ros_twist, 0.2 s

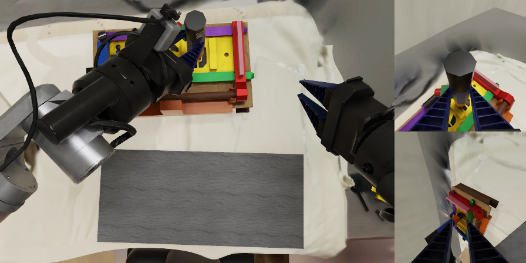R 429 -192 178, 65 31 -69, -71 -7 -70, 25. L 520 -6 159, 64 -61 -47, -67 -74 4, 32. Camera 304 1 749, 10 -3 -100, 0 -100 3

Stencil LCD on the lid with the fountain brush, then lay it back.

right_twist: {linear: {x: 0.000, y: 0.000, z: 0.000}, angular: {x: 0.00, y: 0.00, z: 0.00}}
right_gripper: {position: 0.026}
left_twist: {linear: {x: -0.006, y: 0.001, z: -0.055}, angular: {x: 0.00, y: 0.00, z: 0.00}}
left_gripper: {position: 0.000}
